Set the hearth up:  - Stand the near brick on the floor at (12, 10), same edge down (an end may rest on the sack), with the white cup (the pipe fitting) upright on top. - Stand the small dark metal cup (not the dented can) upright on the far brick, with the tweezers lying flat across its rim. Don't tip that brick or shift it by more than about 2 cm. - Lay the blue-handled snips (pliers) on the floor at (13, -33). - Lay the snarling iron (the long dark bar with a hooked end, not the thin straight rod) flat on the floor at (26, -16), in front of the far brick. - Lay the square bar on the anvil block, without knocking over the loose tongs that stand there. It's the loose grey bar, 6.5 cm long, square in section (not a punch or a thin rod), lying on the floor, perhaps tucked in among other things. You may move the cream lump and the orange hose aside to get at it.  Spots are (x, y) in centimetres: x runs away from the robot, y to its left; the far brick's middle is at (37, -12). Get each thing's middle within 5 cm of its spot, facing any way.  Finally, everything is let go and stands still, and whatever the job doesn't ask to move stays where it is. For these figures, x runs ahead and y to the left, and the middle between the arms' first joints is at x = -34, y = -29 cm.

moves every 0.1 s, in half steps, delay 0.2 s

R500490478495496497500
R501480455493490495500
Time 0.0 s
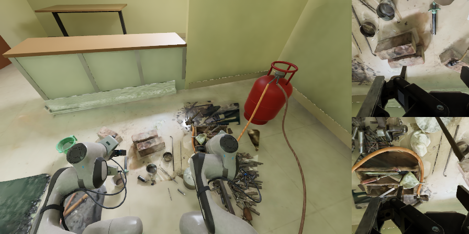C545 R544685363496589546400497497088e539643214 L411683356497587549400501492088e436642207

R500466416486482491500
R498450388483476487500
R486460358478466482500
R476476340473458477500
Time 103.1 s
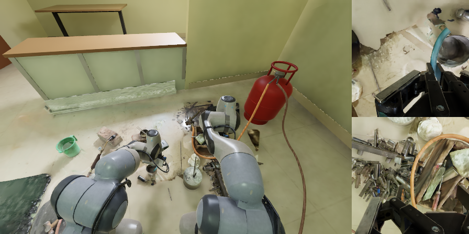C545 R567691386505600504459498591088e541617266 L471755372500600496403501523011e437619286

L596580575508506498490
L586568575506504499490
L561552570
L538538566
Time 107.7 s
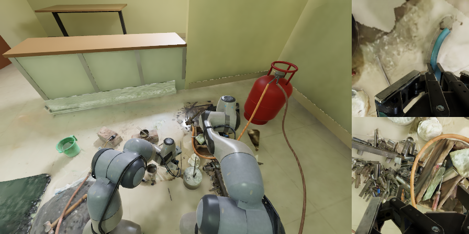C545 R567691386505600504459498591088e541617266 L488777382500600500404500528019e443631312

L497498496
L497498496
L497498496
L497498496
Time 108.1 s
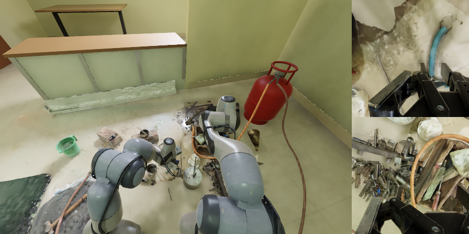C545 R567691386505600504459498591088e541617266 L488777382500600500404500528032e442630310

L497498496
L497498496
L497498496
L497498496
L497472496
L497448495
L490412482500500500507
L487382468500500500507
L478358439500502498520
L465348415499504496513
L453344397499504496525
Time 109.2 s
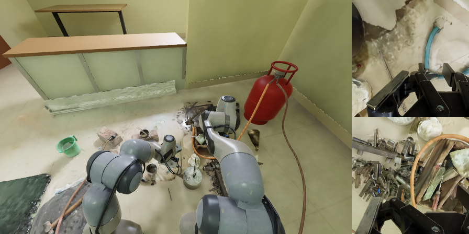C545 R567691386505600504459498591088e541617266 L487764381498600500404498527039e441625301

L446344390501504496514
L446346390504502497525
L450350392503502495514
L456364401503504495522
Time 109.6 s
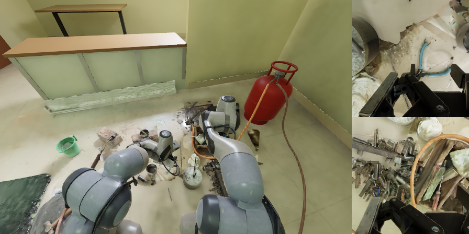C545 R567691386505600504459498591088e541617266 L480738367498600498404498527070e437618273

L462376410503504493511
L471396424502504491511
L479410433502504491500
L491446453502506489500
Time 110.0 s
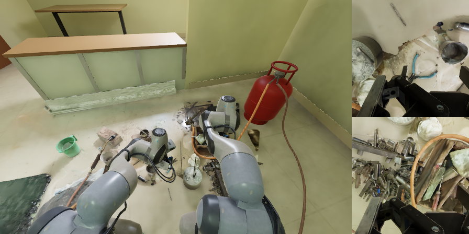C545 R567691386505600504459498591088e541617266 L472719355496600499403496526087e434618250

L502474471500506490500
L509496484500506490500
L512506489498506490500
L513508493498506490500
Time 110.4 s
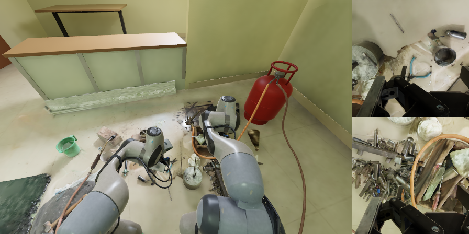C545 R567691386505600504459498591088e541617266 L470713351495600501403495526087e432620241

L515506495498506490500
L515504495498506490500
L515504495498506490500
L515504495498506490500
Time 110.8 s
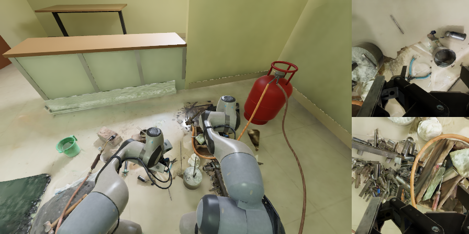C545 R567691386505600504459498591088e541617266 L470713351496600500403496526087e432620241

L515504495498506490500
L515504495498506490500
L512502498500504492500
L506502501501504494500
L504500501
L503500504
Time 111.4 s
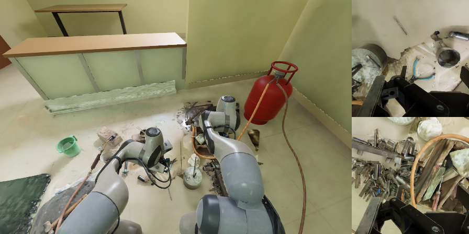C545 R567691386505600504459498591088e541617266 L472714350499600499404499528087e432620241

L503500504
L503500504
L503500504
L503500504
L503500504
hold
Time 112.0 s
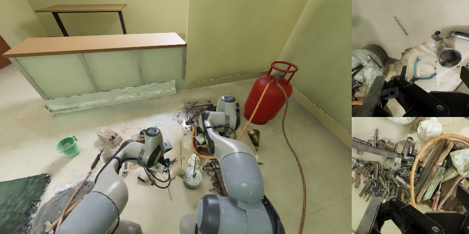C545 R567691386505600504459498591088e541617266 L472714350499600499404500528087e432620241

hold
hold
hold
hold
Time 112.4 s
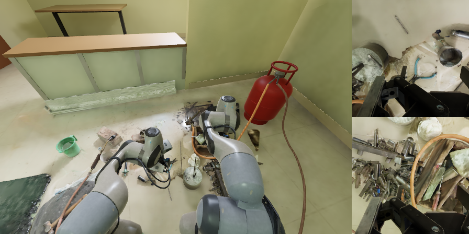C545 R567691386505600504459498591088e541617266 L472714351500600500404500529087e432620241

hold
hold
hold
hold
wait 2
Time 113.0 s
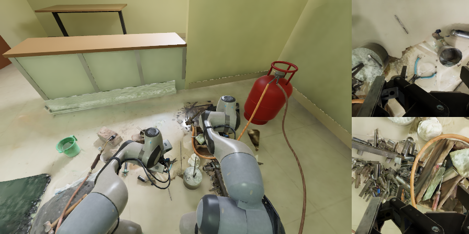C545 R567691386505600504459498591088e541617266 L472714351500600500404500528087e432620240

hold
hold
hold
hold
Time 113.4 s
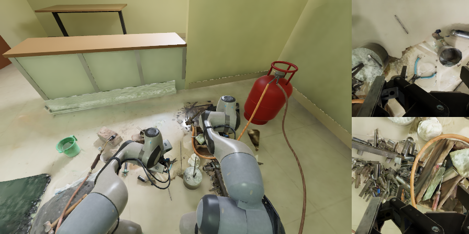C545 R567691386505600504459498591088e541617266 L472714351500600500404500528087e432621240

done
